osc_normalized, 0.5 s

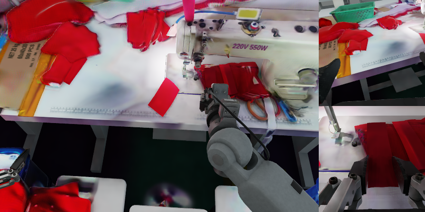R 690 -152 41, 85 -1 -52, 0 -100 1, 34. L 426 342 176, 94 -23 -26, -25 -97 -2, 100. Camera 196 -16 761, 51 3 -86, 6 -100 0

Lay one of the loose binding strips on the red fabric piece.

[-0.244, 0.572, 0.006, 0.012, 0.001, -0.184, 0.52, 0.000, 0.000, 0.000, 0.000, 0.000, 0.000, -1.00]
